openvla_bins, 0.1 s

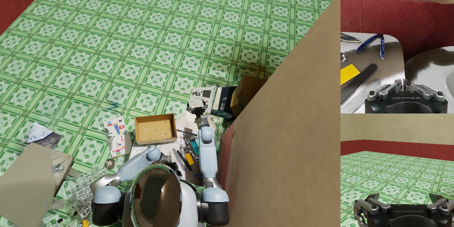R 176 -94 1285, -14 -75 65, 99 -15 5, 104. L 79 442 1281, 64 64 43, -40 76 -52, 5. Camera 1378, 0 -43 -90

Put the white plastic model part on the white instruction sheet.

128 128 128 128 128 128 255 128 128 128 128 128 128 0
